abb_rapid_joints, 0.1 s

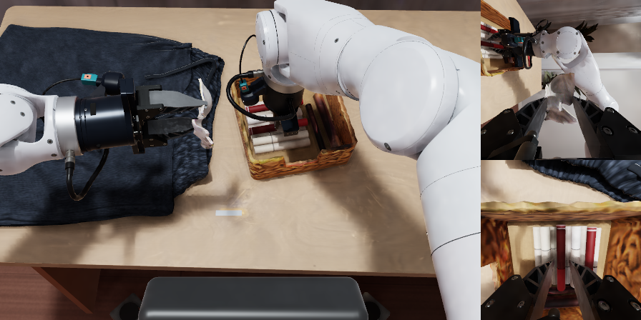R joints 1 -93 -62 -42 64 12 50, 538 -57 37, 7 2 -100, 98 18 7, 22. L joints 7 -23 22 -99 -145 41 -33, 392 64 274, 14 -99 -9, 1 -9 100, 38. Camera 8 3 851, 48 1 -88, 0 -100 -1
T_ROB_R: MoveAbsJ [1.4,-93.1,-61.5,-42.2,63.9,12.3,50.3], vmax, fine, tool0;
T_ROB_R: g_MoveTo 22.4;
T_ROB_L: MoveAbsJ [7.0,-22.8,21.6,-98.9,-145.3,41.2,-32.6], vmax, fine, tool0;
T_ROB_L: g_MoveTo 38.4;

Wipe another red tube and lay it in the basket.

T_ROB_R: g_MoveTo 28.0;
T_ROB_L: g_MoveTo 0.0;
